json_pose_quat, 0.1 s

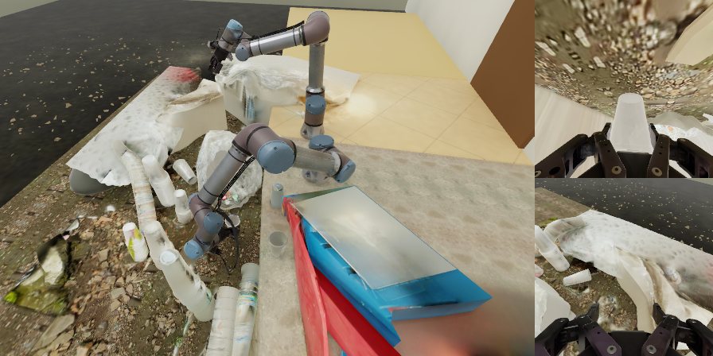R 631 -315 494, 54 15 -83, 38 -92 8, 87. L 415 465 73, -34 -79 -50, 92 -40 0, 63. Camera 192 1258 1171, 5 -72 -69, -100 -6 0
{"right": {"position": [0.631, -0.315, 0.494], "rotation": [0.019, -0.937, -0.195, -0.290], "gripper": 0.087}, "left": {"position": [0.415, 0.465, 0.073], "rotation": [0.273, 0.723, 0.477, -0.418], "gripper": 0.063}}

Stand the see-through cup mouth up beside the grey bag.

{"right": {"gripper": 0.088}, "left": {"position": [0.415, 0.465, 0.069], "rotation": [0.272, 0.724, 0.477, -0.418], "gripper": 0.023}}
